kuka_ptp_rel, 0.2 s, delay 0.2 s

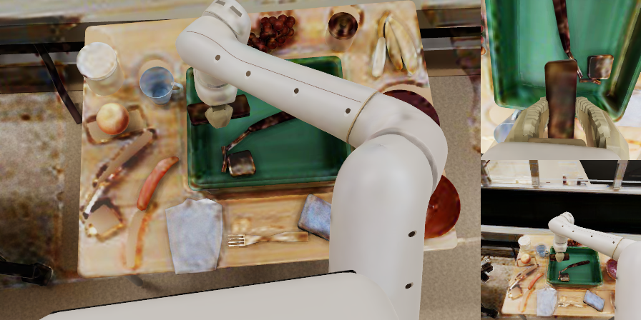R joints -8 52 59 67 -41 80 -47, 609 -32 125, 0 0 -100, -100 -7 0, 40. Camera 134 -12 1250, 31 -4 -95, -13 -99 0

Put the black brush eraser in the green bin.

PTP_REL {A1 0.37, A2 1.05, A3 -1.05, A4 -1.90, A5 0.12, A6 0.30, A7 -0.71}
GRIP(0.0)
